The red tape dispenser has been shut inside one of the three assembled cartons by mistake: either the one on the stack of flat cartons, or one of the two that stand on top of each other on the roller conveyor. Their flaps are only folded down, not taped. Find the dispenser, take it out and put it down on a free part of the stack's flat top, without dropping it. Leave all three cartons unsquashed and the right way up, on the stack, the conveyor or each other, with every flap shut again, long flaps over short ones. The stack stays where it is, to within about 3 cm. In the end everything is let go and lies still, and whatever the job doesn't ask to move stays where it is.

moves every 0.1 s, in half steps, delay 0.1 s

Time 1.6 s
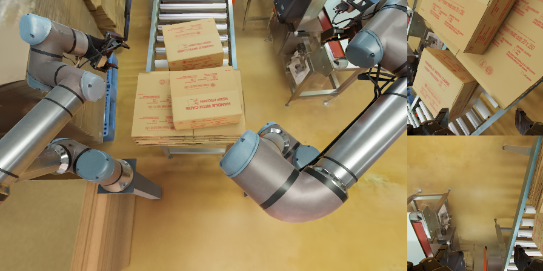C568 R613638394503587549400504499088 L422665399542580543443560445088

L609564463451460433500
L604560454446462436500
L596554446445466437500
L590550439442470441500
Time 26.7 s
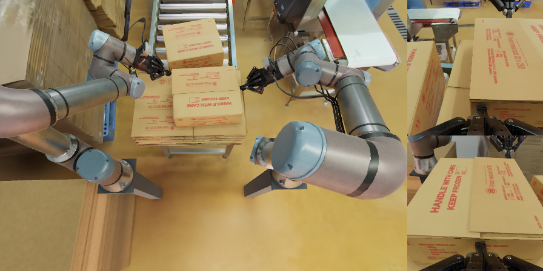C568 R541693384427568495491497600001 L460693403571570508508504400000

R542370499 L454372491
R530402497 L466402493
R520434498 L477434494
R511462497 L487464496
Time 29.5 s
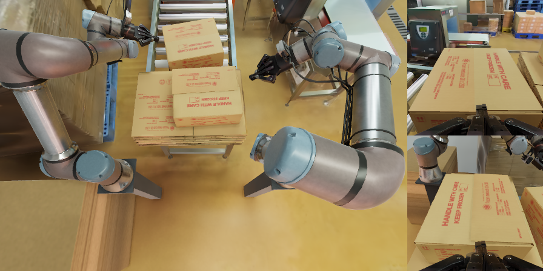C568 R547675384427568496491497600001 L442699461584551517519502402000

L494512511
L498508506
L499504504
hold
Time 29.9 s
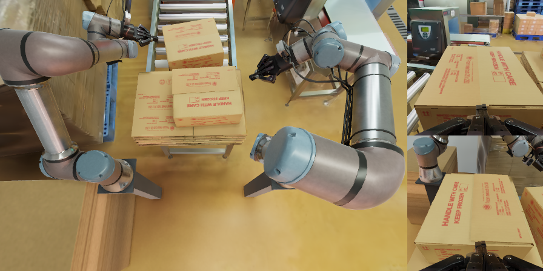C568 R547675384427568496491497600001 L440701463585550517519502402000

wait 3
R503496505
R506488521
R511476544
R516462573
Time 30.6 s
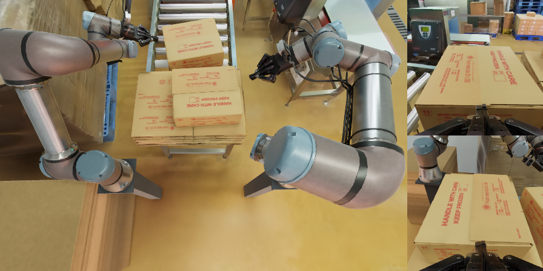C568 R547675384427568496491497600001 L440702463585550517519501402000

R520448606500498500500
R521440640499496497500
R521436671
R517440702499496497500
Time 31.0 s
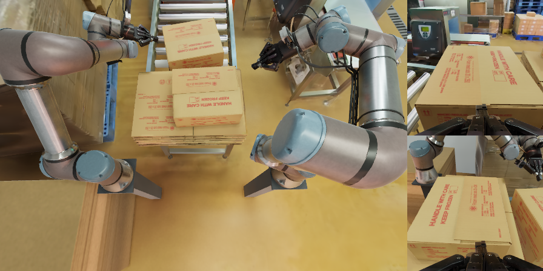C568 R549669396427568495491497600001 L440702463585550517519501402000

R513448728499494496500
R504462748499494496500
R492480765499494496500
R489492705
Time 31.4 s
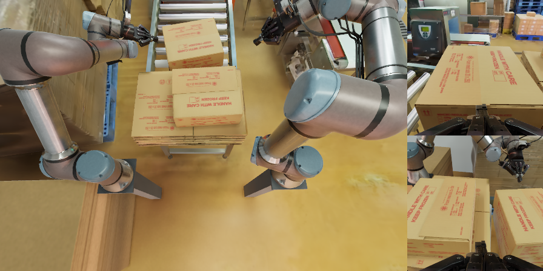C568 R551662422428570493488498599001 L440701463585550517519501402000

R478510712
R466530716501496498500
R451550735501494498500
R436572744501494498500
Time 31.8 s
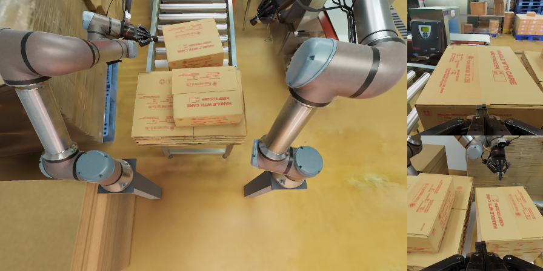C568 R549663449429570492487498599001 L440701463585550517519501402000

R444562688
R434578678499494497500
R425592669
R415608668
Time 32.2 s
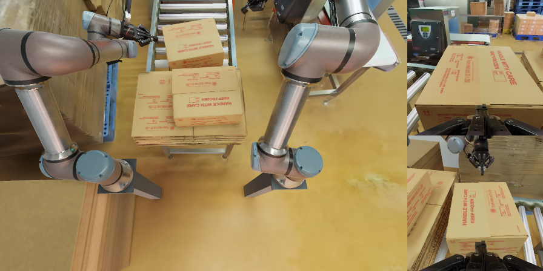C568 R542670474430571490484498599001 L440701463585550517519501402000

R407620659499496497500
R404624643
R407620621501496498500
R417610597
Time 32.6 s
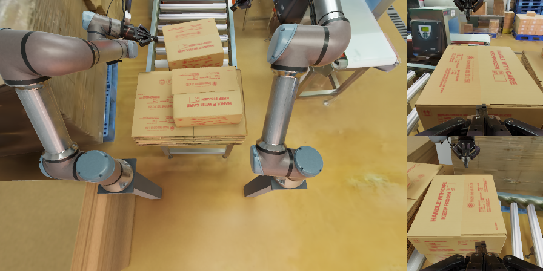C568 R532683493431572489483499598001 L440701463585550517519501402000

R431592574
R449570551
R466546531
R480528516
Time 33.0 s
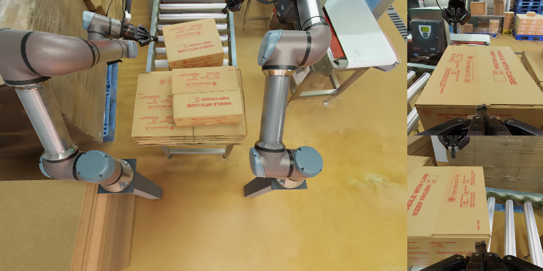C568 R523695503432572488481498598001 L440701463585550517519501402000

R489514509
R494508504
R497504503
hold
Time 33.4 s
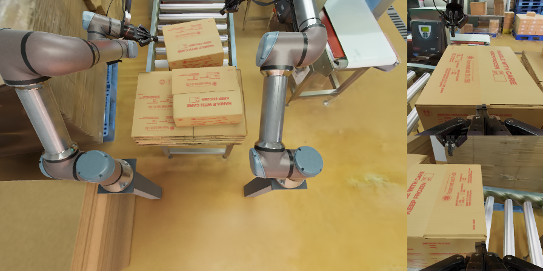C568 R522697505432572488481498598001 L440701463585550517519501402000

hold
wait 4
R497510497499498502500 L504512499501498498500
R492522497 L508522501
R489532496 L510532501502498494500
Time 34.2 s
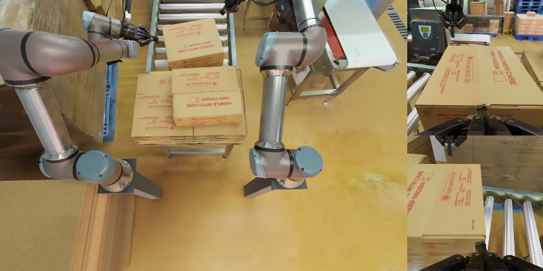C568 R521698505431572488481498598001 L440701463585550517519502402000

R487540496499498504500 L513540500502500494500
R487542496 L513540500502500494500
R487540496 L513540500500500494500
R487538496 L513536500500500494500
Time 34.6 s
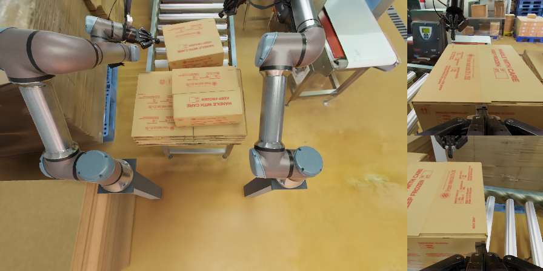C568 R520702505431571487481499598001 L442705463586548518520502402000

R489536496499500504500 L513534500500500494500
R489532496 L510532501
R491530497 L510528501
R491526497 L508526501501500496500
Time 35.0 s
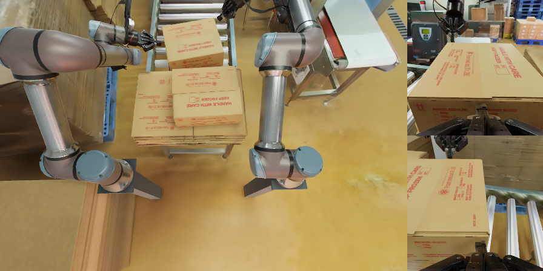C568 R518706504430570487481499598001 L443709463587546518520502402000

R490520499 L510520501
R490516499 L512514502
R490512499 L514510503
R491510497 L512508502
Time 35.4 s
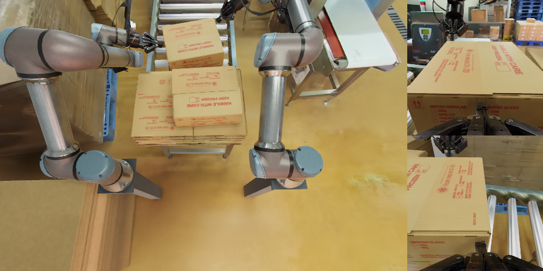C568 R517708504429570487481499598001 L444712464587545519520502402000

R491506497 L512504502
R491504497 L512504502
R492502497 L509502503
R492502497 L509502503
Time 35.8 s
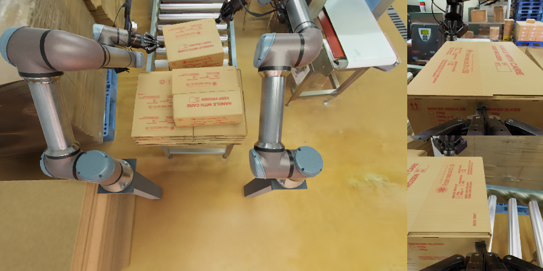C568 R516709504429570487481499598001 L446712464588544518520502402000

R494500498 L508502503
R494500498 L506502502
R494500500 L504502501
R492498499
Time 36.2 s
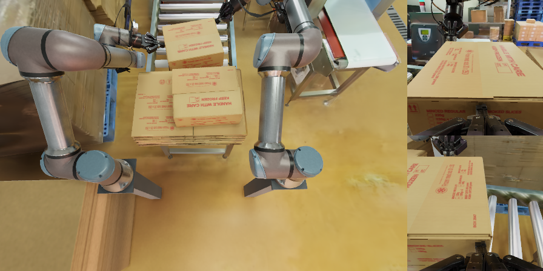C568 R515709503429570487481499598001 L447712464588544518520502402000

R492498499
R490498499
R489500496
R487500496
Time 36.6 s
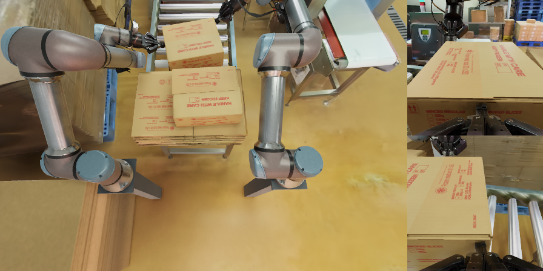C568 R515709504429570487481499598001 L447712464588545519520502402000

R487500496
R485500495
R483500494
R485500493
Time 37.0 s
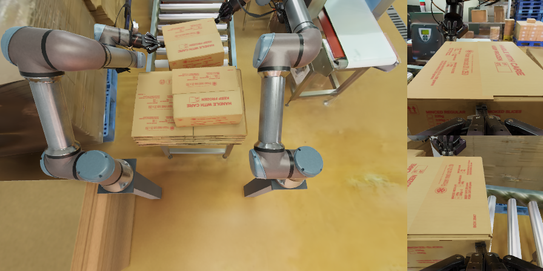C568 R515709504429570487481499598000 L447712464588545519520502402000

R485498493
R489498494
R491498495
R491498495
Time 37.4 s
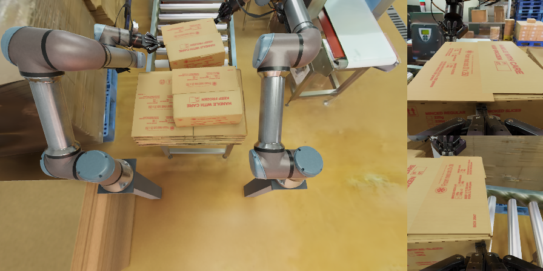C568 R514709504429570487481499598000 L447712464588545519520502402000

R491498495
R491498495
R491498495
R491498495
R489498494
R487498494
R487498494
R487498494
R487498494
R487498494
R487498494
R487498494
R489498494
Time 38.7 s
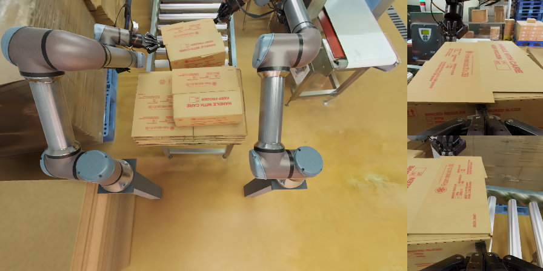C568 R513710503429570487481499598000 L447713464588545519520502402000

R493498496
R493498496
R493498496
R501498498
R506498500
R506498500 L502492501
R506498500 L499484502
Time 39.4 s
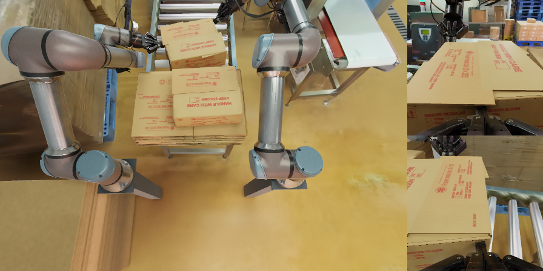C568 R513709503429570487481499598000 L447713464588545519520502402000

R506498500 L499478504
R506498502 L499474504
R504498501 L498464506
L496458505
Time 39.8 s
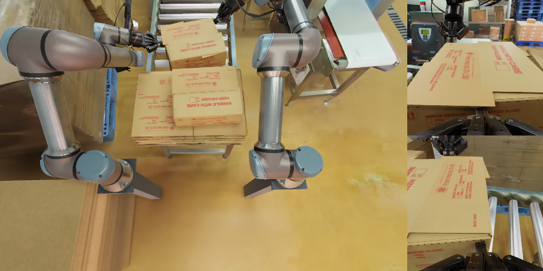C568 R513709503429570487481499598000 L447711465587545518520502402000

L496460505
L498456506
L498454506
L500460506
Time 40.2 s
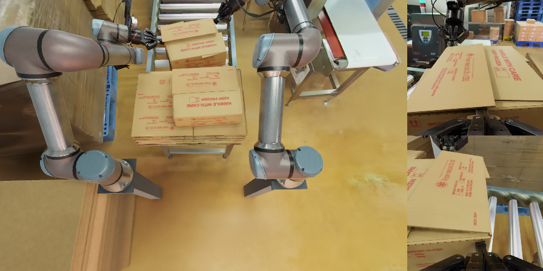C568 R514709503429570487481499598000 L447707465587545518520502402000

R501496498 L501458511499500502500
R503490499 L504458514
R503486497 L506456519499500504500
R510464495501498496500 L503448528499500508500
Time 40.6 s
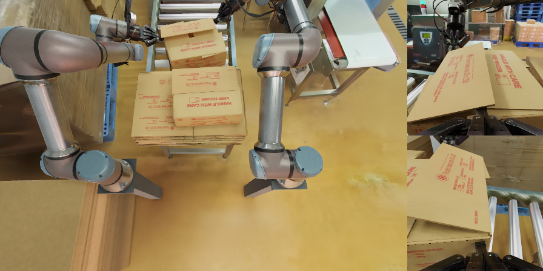C568 R514709503429570487481499598000 L447702466587545518520501402000

R515442492503498492500 L499440535499500510500
R520424492503498491500 L494434542499500510500
R522412491504500489500 L491428547498500512500
R521406488504500489500 L489428553498500512500
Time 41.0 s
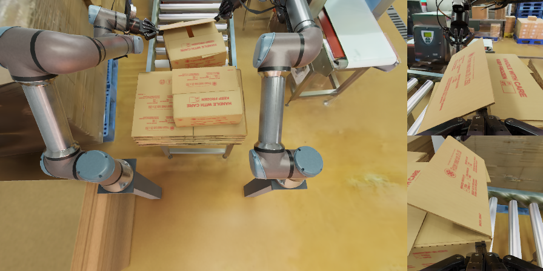C568 R515704502431571487480499598000 L447696470586548518520501402000

R520404485503500486500 L487430557498500512500
R515400480503500486500 L484432562498500512500
R511398478503500486500 L482436568499498510500
R506408477503500486500 L482444561499498510500
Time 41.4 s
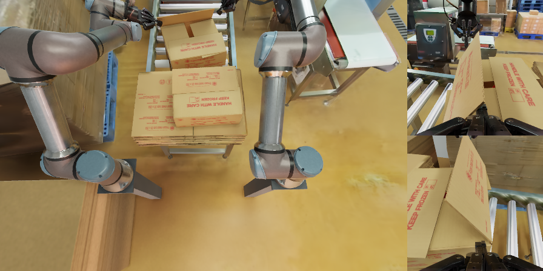C568 R518693501435575488480499598000 L447688477583553517519501402000

R501418479502500488500 L482454555499498508500
R501442484503500492500 L487470540498500506500
R499462489 L489482526
R498478493 L493490515
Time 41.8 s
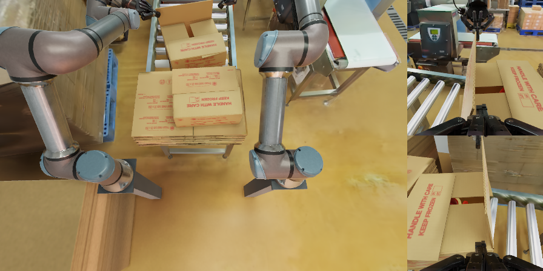C568 R518683499439578488480499598000 L445682484581556517520502402000

R497488495 L494496506
R497492497 L495498503
R499494497 L496500501
R499496497
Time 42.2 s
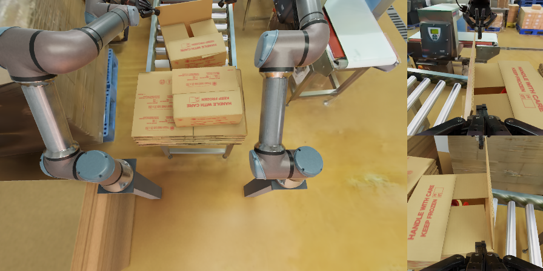C568 R518681498439578489480498598000 L444682485581556517520501402000

hold
hold
hold
hold
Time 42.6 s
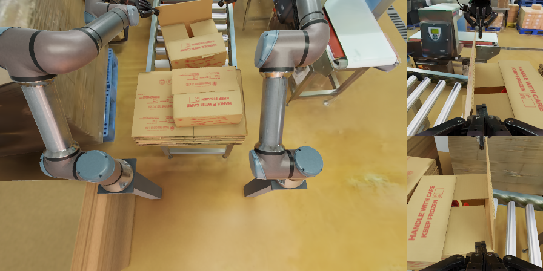C568 R518681498439579489480498598000 L444682485581556517520501402000

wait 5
R504510493499500504500
R507518485498502506500 L501500498
R511524478499502510500 L501502498
R517526474498502512500 L501504498
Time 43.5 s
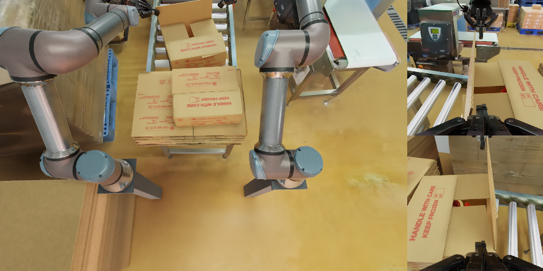C568 R518682497438578488480499598000 L444682485581556517520501402000

R518528472497502514500 L501504498
R518528470497500516500 L501504496
R519530468499500516500 L501504496502502501500
R519530468499500516500 L501506496
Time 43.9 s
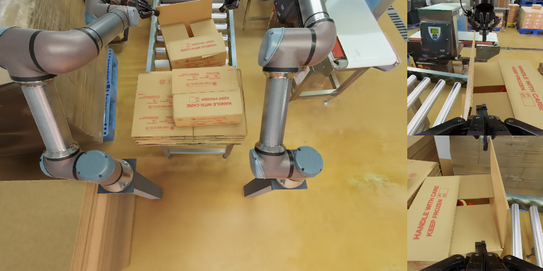C568 R520686494434574488481499598000 L444682485581556517520501402000

R519530468499500516500 L501504496
R517530468497502514500
R517530468498500512500
R515530467498500512500
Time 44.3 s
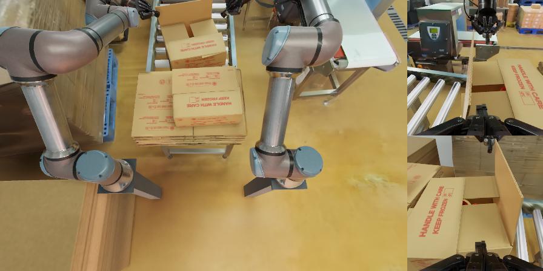C568 R522690490429570487481499598000 L444683484581556517519502402000

R515530467499500510500
R515530469499500510500
R515532469499500510500
R515530469499500510500
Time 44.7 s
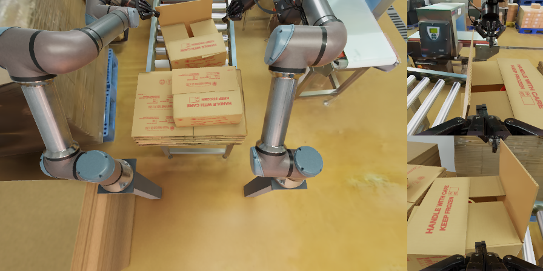C568 R524693486426566486481499598000 L444683484581556517519502402000

R515532469499500510500 L501498503
R514532471500500513500 L501498504
R514532471500500513500 L500498506
R514534471500500513500 L499498508
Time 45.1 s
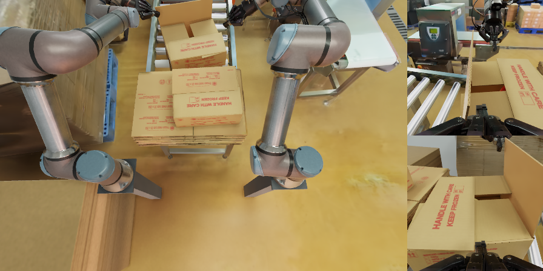C568 R525698482424563485481499598000 L444683484581556517519502402000

R512534470498500512500 L499502508
R510528476499500510500 L499504508
R504530482499500510500 L496504518
R497532489498500512500 L495500528
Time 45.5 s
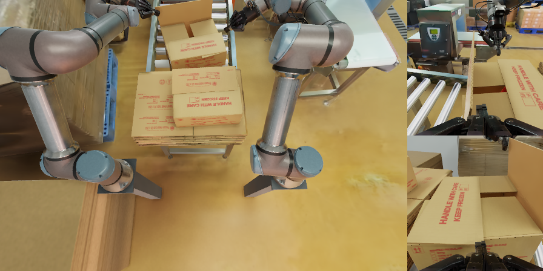C568 R527702478421559485481499598000 L444682485581556517519503402000

R494534494497500514500 L492498537
R491538497497500514500 L490498543
R489544496497500516500 L489496547
R489540496497500514500 L488498542
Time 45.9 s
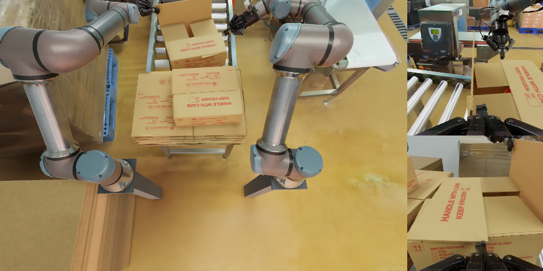C568 R526705477418554484481499598000 L444682489581556517519503402000

R486532497499500510500 L491500533
R482524496497500508500 L492502525
R480516497 L495502515
R476510496 L495504509
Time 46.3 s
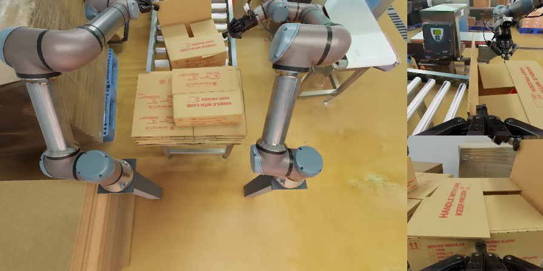C568 R524709477415550484481499598000 L443681493581556517519503402000

R476506496 L496504505
R478506497 L497504503
R484504497 L497504503
R488504498 L497504501
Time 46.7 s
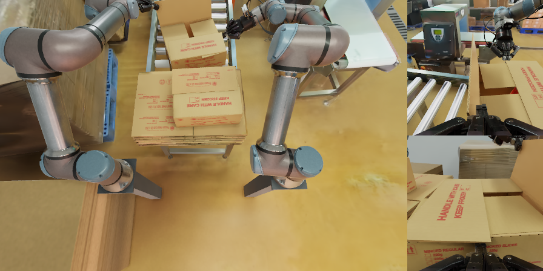C568 R522709476415550484481499598000 L443681494581556517519502402000

R492504499 L497504501
R496504499
R496494499
R498486499
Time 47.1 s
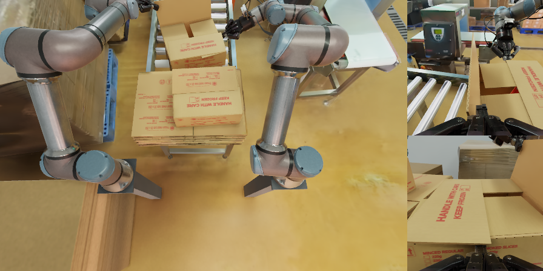C568 R521710476415550484481499598000 L443681494581556517519502402000

R499480497
R501476498
R501466498
R501462498
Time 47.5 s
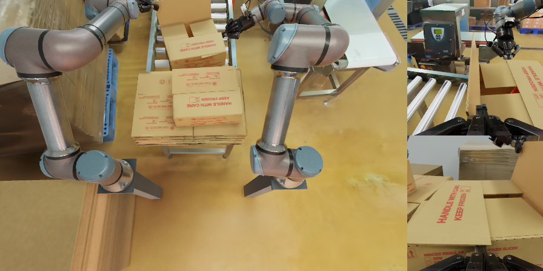C568 R521708476415549484481500598000 L442682494581556517519502402000

R501464498
R499460496503500499500
R498458493
R498462493
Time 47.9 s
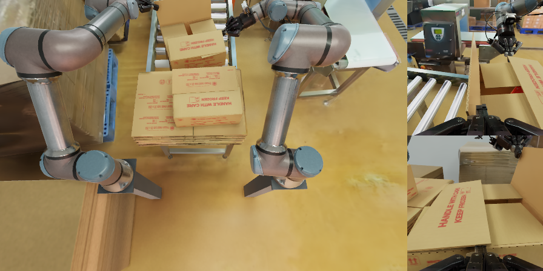C568 R521704475415550484481499598000 L442682494581556517519502402000

R497462489501500496500
R495462484502500494500
R494460479503500492500
R494462479503500492500
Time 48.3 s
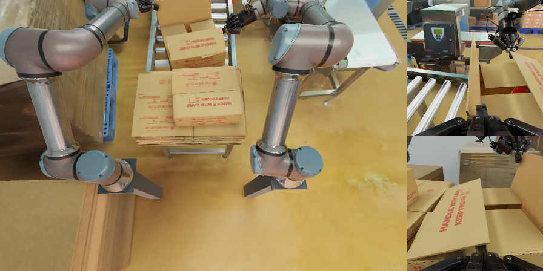C568 R520699474415551484481499598000 L442682494581556517519502402000

R495462477503500492500
R497462476503500492500
R499462472501500492500
R500464475501500492500
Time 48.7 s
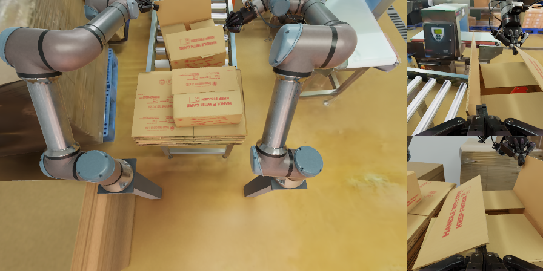C568 R520695471417554485481499598000 L442682494581556517519502402000

R501464471501500492500
R501464471503500491500
R503464467503500491500
R503464467503500491500
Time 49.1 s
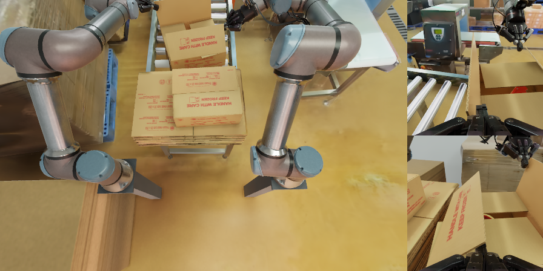C568 R520691468419557485481499598000 L442681494581556517519502402000

R502468469503500492500
R503470467503502491500
R505472466501502490500
R506472462501500490500
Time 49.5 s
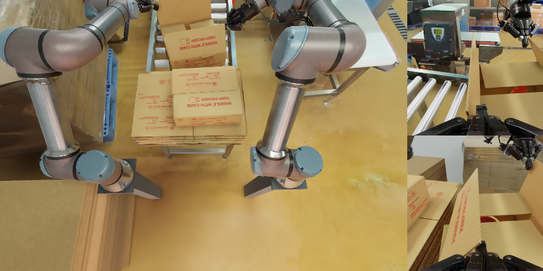C568 R520687464421560486481499598000 L442681494581556517519502402000

R507474460502500488500
R506476464501500490500
R506478462503500491500
R506482462503500491500
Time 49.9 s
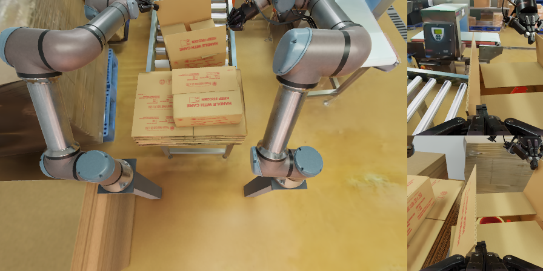C568 R521684460424563486481499598000 L443681494581556517519502402000

R506484462503500491500
R506486464503500491500
R504488468503500491500
R506490470501500492500
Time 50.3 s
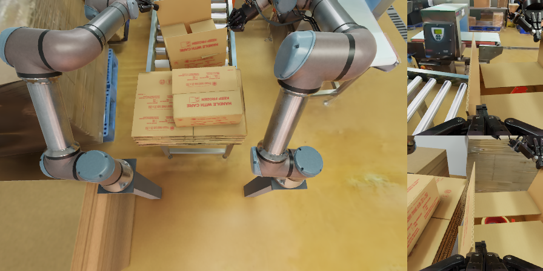C568 R522682455426566487481499598000 L443681494581556517519502402000

R504490474501500492500
R504492476500500494500
R505494478
R504496480502500494500
